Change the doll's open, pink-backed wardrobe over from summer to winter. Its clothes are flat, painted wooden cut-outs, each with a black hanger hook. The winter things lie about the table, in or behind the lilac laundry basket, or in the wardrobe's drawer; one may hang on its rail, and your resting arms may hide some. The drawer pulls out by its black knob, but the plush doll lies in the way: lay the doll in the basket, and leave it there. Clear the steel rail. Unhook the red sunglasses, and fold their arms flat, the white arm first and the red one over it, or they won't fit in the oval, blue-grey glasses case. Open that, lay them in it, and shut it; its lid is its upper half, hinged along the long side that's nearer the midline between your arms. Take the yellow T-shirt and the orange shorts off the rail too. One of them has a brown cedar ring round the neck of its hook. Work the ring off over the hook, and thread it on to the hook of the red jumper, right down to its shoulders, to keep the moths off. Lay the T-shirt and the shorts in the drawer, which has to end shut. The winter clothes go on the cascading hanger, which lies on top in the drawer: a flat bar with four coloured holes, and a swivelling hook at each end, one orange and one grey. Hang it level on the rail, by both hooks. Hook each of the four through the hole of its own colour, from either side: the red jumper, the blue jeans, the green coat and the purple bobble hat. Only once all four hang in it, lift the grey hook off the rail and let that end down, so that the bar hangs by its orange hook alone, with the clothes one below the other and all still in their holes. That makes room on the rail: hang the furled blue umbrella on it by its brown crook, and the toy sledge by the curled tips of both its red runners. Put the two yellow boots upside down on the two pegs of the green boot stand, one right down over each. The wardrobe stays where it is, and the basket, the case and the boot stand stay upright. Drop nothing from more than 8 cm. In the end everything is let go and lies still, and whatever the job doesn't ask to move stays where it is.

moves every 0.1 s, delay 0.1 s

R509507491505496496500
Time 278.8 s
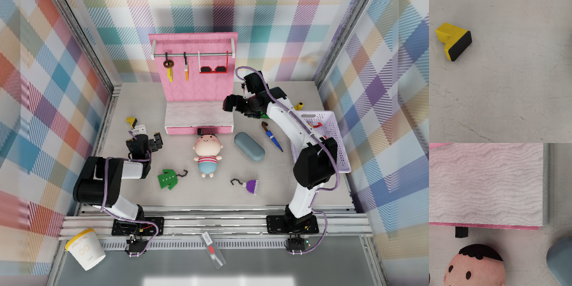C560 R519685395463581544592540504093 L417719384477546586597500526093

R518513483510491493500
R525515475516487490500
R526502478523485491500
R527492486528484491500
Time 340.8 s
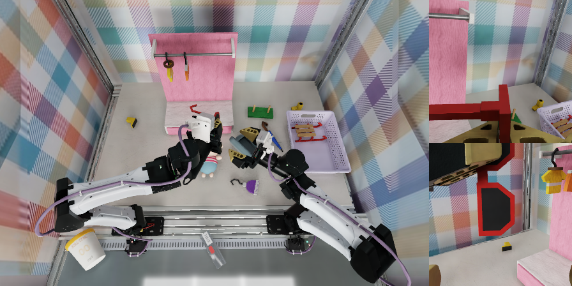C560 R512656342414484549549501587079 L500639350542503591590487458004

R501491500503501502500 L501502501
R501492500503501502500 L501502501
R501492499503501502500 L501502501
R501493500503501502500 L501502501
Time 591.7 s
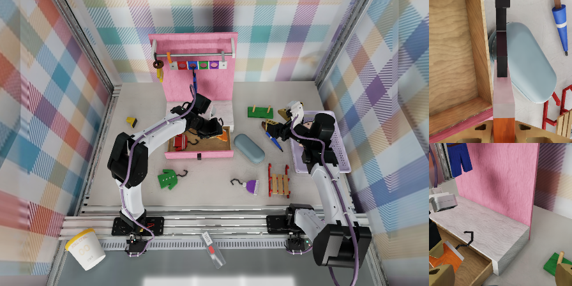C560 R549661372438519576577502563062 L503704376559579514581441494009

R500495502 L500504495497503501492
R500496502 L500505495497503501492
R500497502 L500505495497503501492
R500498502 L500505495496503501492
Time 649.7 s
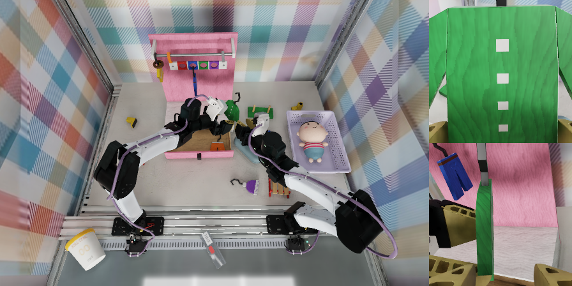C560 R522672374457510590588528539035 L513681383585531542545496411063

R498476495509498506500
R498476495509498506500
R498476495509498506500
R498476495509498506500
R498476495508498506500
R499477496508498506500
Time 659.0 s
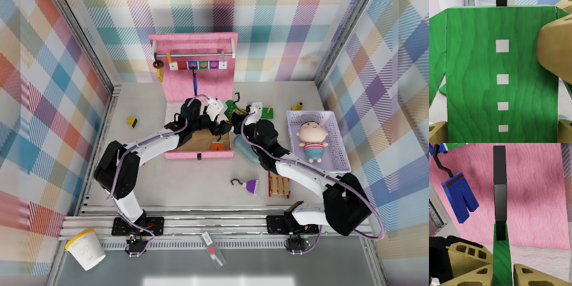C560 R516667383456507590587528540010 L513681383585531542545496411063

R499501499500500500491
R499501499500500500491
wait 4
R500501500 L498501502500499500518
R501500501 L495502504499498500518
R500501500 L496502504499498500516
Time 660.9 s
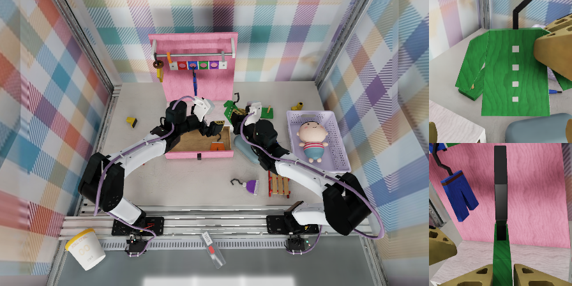C560 R515667383456508590587527540010 L499676381582526550552499415079

R485487506505503494491 L469513490496496500500
R476482511507505491491 L468505487497496500500
R468480514509505488491 L459503485497494500500
R478485511508505490491 L467508487496496501500
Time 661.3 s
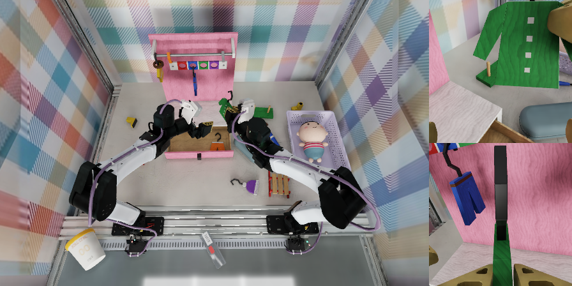C560 R506664386457506590589519541010 L486673381578523559560500420079

R482487513508507489491 L468515485493496502500
R481485515508508489491 L466522485491496503500
R473481518509507488491 L459523483490495504500
R480485513507506490491 L468522485491496503500
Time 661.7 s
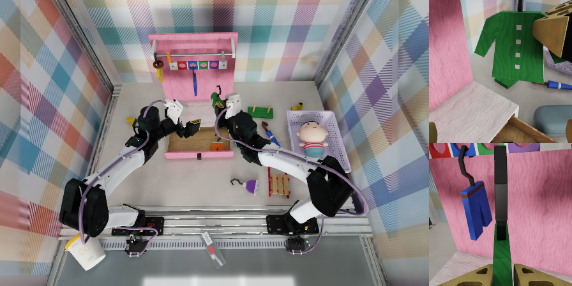C560 R500661390460505592592509539010 L476670379574521564566501425079

R488490517505506493491 L470520484492497503500
R493495523503507495491 L468524483491497504500
R491496530502507497491 L460524483490495504500
R494498524502505497491 L471524485491497503500
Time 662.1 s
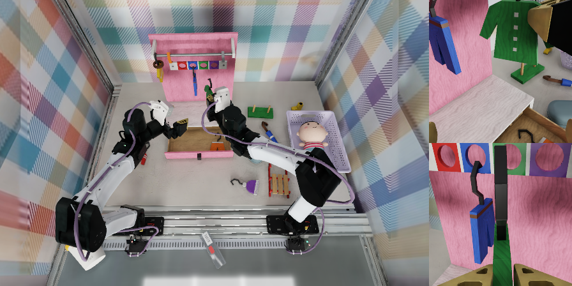C560 R493658395464502593593502536010 L464667377568521571572502431079

R499499513501504498491 L473523484491498503500
R505498506501503498491 L471526484490498503500
R506496505501503499491 L462525484490496503500
R506496505501503499491 L472524485490498502500
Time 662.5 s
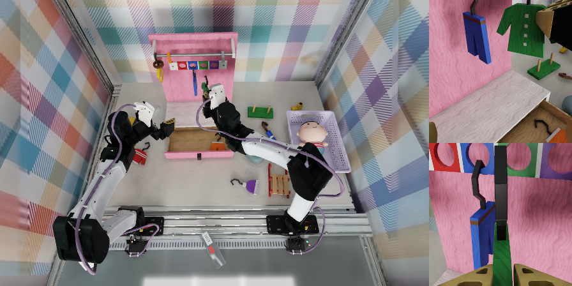C560 R490659399465502594594500535010 L449663375560521577579504438079

R506496505501503500491 L475524484490499501500
R506496505501503500491 L473524484490499501500
R506496505501503500491 L467520484491497500500
R506496505501503500491 L476518485492499500500
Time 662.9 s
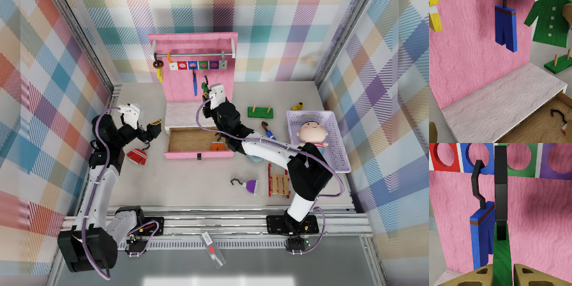C560 R490659399465502594594500535010 L437663372553522582583505445079

R506496504501503500491 L483514486492500499500
R505496504 L488511488492501498500
R502497502 L488507489493500498500
R501498501 L490503490494500498500
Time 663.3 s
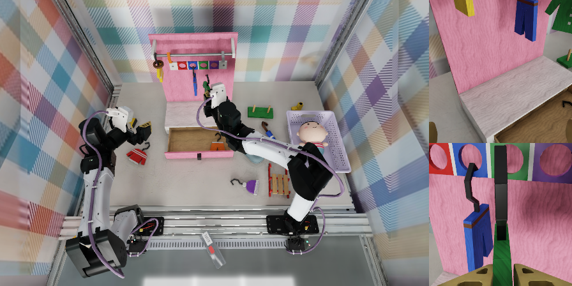C560 R492658400467502594594500533010 L430663370549524584586504449079

R501499501 L493503490495501498500
L495505491495501498500
L497507492494502498500
L498507493494502498500
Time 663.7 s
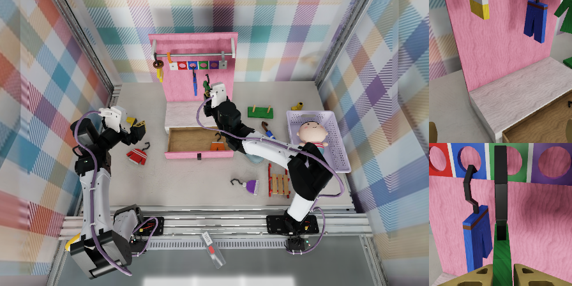C560 R492658400467502594594500533010 L426661369546524585587504452079

L497506494495502498500
L497507494495501498500
L499509494494502498500
L501509495494502498500
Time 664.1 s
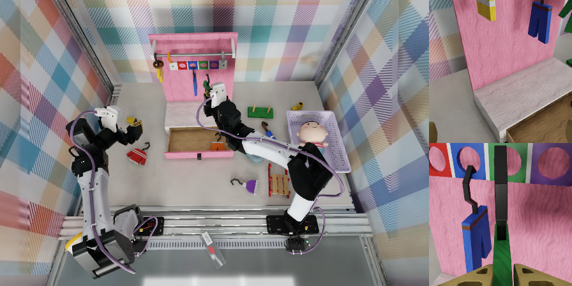C560 R492658400467502595595499533010 L424659368545524586588504453079

L503510495495503498500
L503511496495503497500
L503512496495503497500
L503512496495503497500
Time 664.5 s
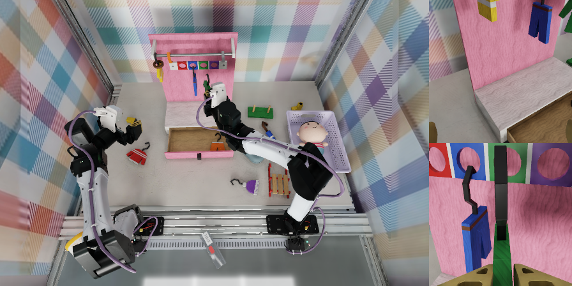C560 R492658400467502595595499533010 L424659368545524586588504453079

L504512496495502497500
L504512497495502497500
L503512497495502497500
L503513497494502497500
L503513497494502497500
L503513497494502497500
L503513497494502497500
L503513497494502497500
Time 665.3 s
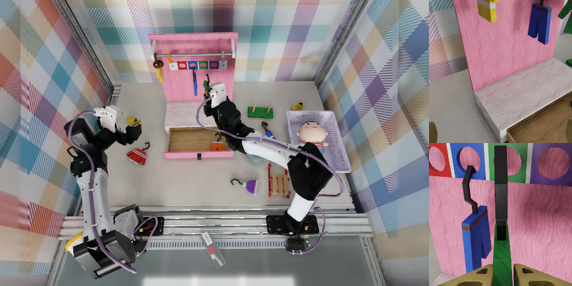C560 R492658400467502595595499533010 L424659368545524586588504453079

L503512497495502498500
L502510498496502498500
L501508499497501499500
L501507500
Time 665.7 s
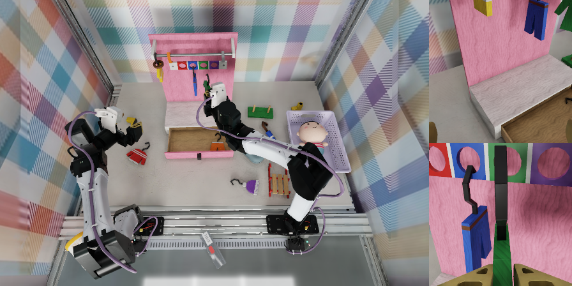C560 R492658400467502595595499533010 L425660367546526585588502452079

L500506500
L500506501
L500505501
L500505501
L500505501
L500505501
L500505501
L500505501
R497500510 L500505501
R495501521501502500491 L500505501
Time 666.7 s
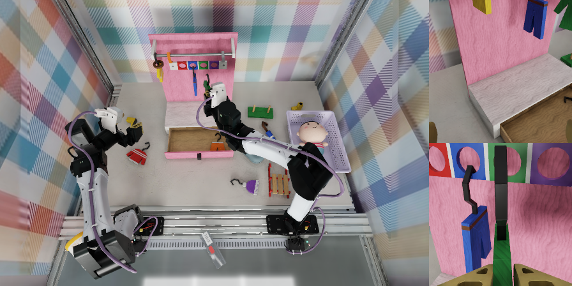C560 R492658400468502595595499532010 L425660367547526585587501452079

R493502526 L500504501
R493505525500502500491 L500503500
R493503520501501500491 L500503500
R492500519501501501491 L500503500
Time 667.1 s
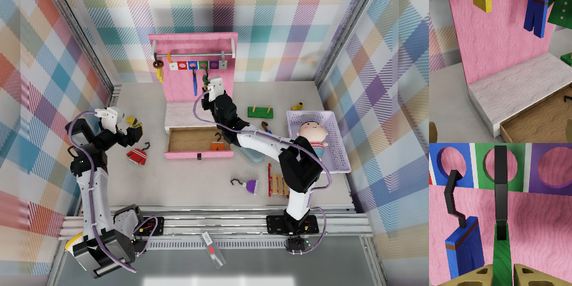C560 R490659409471501596596500529010 L425661367547527584587501451079

R493501516 L500503500
R494502515501501501491 L500503500
R495504512 L500503500
R495505511 L500502500
